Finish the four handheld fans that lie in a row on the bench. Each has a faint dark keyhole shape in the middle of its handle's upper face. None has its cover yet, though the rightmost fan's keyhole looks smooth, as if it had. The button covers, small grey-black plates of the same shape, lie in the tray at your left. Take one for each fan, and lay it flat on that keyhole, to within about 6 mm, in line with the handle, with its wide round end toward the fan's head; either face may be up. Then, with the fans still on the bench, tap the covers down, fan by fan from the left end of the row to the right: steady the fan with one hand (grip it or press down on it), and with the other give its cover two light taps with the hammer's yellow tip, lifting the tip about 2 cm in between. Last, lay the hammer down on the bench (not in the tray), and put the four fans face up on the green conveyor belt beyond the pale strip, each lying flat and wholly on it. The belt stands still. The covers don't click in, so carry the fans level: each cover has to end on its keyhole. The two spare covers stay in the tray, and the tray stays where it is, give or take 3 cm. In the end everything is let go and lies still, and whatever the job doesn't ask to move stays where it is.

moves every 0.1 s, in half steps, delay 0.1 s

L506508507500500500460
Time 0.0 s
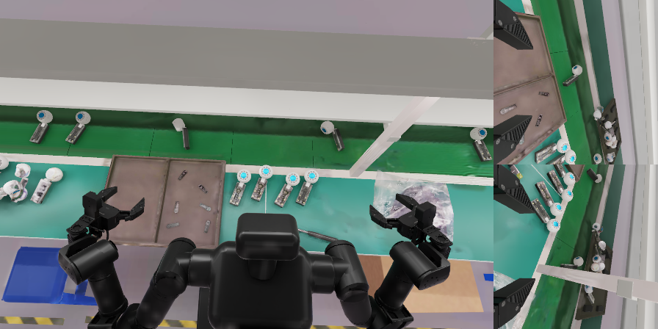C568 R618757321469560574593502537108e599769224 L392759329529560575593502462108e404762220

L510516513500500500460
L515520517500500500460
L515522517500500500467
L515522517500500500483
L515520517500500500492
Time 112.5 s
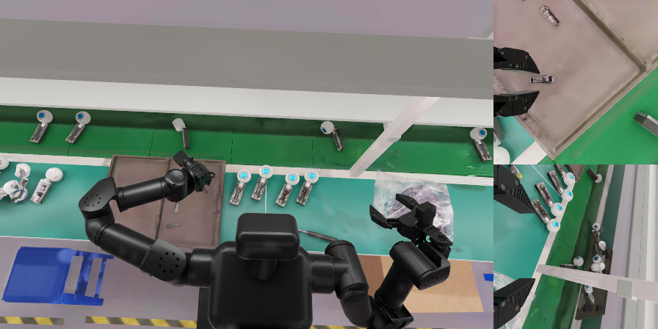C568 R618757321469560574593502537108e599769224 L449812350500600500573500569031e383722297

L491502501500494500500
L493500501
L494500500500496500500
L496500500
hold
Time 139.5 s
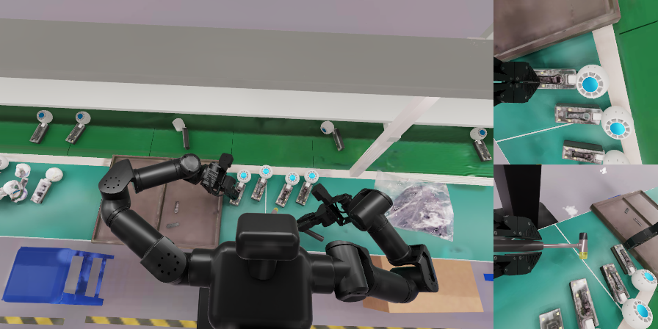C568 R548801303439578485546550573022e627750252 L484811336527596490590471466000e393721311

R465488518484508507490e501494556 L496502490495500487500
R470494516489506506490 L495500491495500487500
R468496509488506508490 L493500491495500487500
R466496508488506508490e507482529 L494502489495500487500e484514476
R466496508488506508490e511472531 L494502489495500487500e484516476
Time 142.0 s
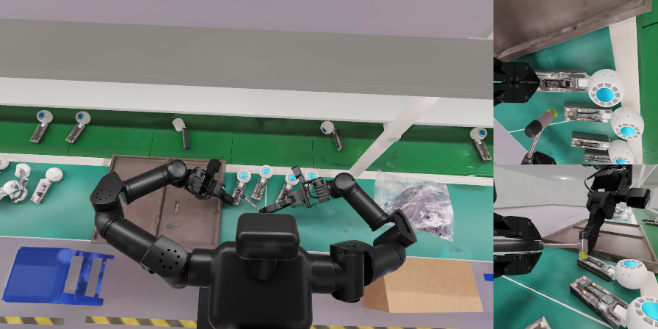C568 R512799317413541474538591518022e620753280 L482817331548586483581449469000e387727303

R474494511490504509490 L499506497
R477494508492504510490 L499506497
R479494509492504508490 L499506497
R484496507493504506490 L499506497
R485494505495502507490 L499506497
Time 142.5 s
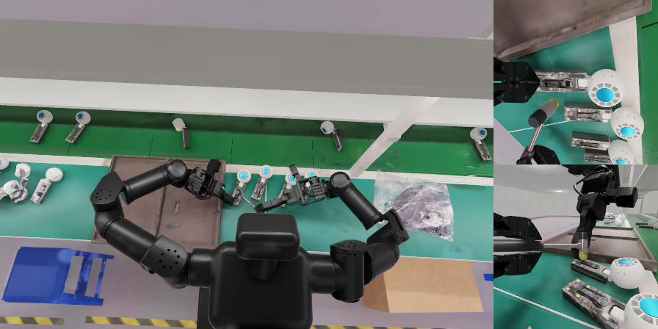C568 R508800320409534475532594508022e616757282 L482817331548586483581449469000e387727303

R484494507495502507490 L499506497
R485494505495502507490 L499506497
R485492505495502507490 L499506497
R487494505496502505490 L499506497
R488494504496502505490 L499506497
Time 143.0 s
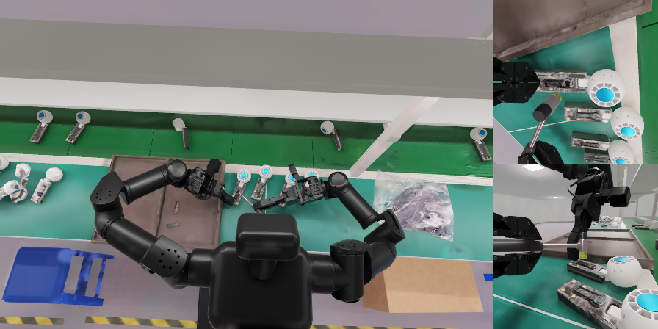C568 R506800322408530476529595504022e614758283 L482817331548586483581449469000e387727303

R488492504 L499506497
R488492504498500506490 L499506497
R488492504 L499506497
R490494502498500504490e500496506 L499506497
R491494501498502506490 L499506497
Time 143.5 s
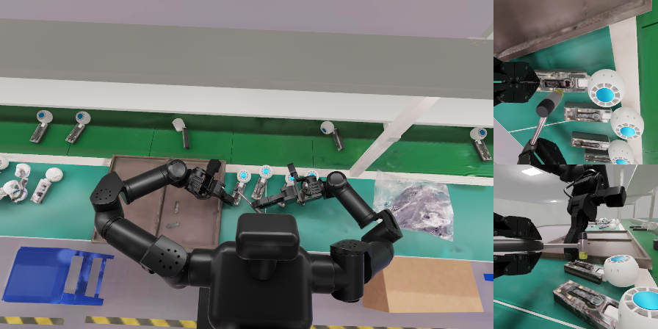C568 R504800323406527477527596502022e612759284 L482817331548586483581449469000e387727303

R493494501 L499506497
R494496500 L499506497
R491496501497500503490 L499506497
R490494502 L499506497
R491492501497500503490 L499506497
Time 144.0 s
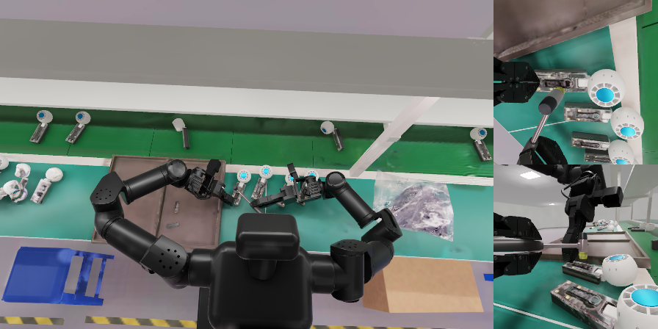C568 R503800324406525478526597500022e612759284 L482817331548586483581449469000e387727303

R491492501 L499506497
R491494501498500504490 L499506497
R490494502 L499506497
R491494501498500504490 L499506497
R492492499 L499506497
